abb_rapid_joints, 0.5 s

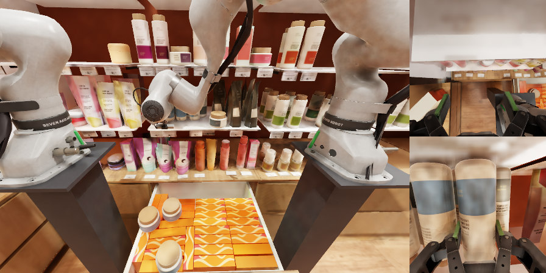R joints 88 50 -9 -95 -91 111 -33, 341 173 655, 98 8 -17, -8 100 0, 57. L joints 27 -86 32 -157 15 97 39, 137 683 956, 49 -1 -87, 1 -100 2, 91. Camera -427 -3 851, 89 -3 -46, -2 -100 1
T_ROB_R: MoveAbsJ [87.5,50.4,-8.5,-94.9,-91.0,110.7,-33.2], vmax, fine, tool0;
T_ROB_R: g_MoveTo 57.1;
T_ROB_L: MoveAbsJ [26.7,-86.3,32.3,-157.0,15.2,97.0,38.6], vmax, fine, tool0;
T_ROB_L: g_MoveTo 90.7;

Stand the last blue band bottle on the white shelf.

T_ROB_R: MoveAbsJ [87.5,53.0,-9.7,-90.4,-91.4,111.7,-35.0], vmax, fine, tool0;
T_ROB_R: g_MoveTo 16.9;
T_ROB_L: g_MoveTo 90.8;
